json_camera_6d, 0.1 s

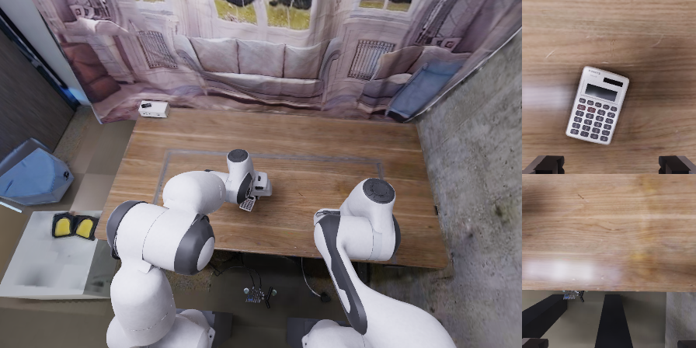R 257 166 847, -1 46 89, 100 6 -3, 78. L -51 94 1136, 9 55 83, 99 1 -12, 58. Camera 1149, 0 -46 -89
{"right": {"position": [0.257, 0.166, 0.847], "rotation": [0.069, -0.884, 0.461, 0.998, 0.064, -0.028], "gripper": 0.078}, "left": {"position": [-0.051, 0.094, 1.136], "rotation": [0.072, -0.833, 0.548, 0.993, 0.010, -0.116], "gripper": 0.058}}

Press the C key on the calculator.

{"right": {"position": [0.257, 0.166, 0.847], "rotation": [0.069, -0.884, 0.461, 0.998, 0.064, -0.028], "gripper": 0.078}, "left": {"position": [-0.053, 0.094, 1.092], "rotation": [0.064, -0.833, 0.549, 0.993, -0.002, -0.119], "gripper": 0.078}}
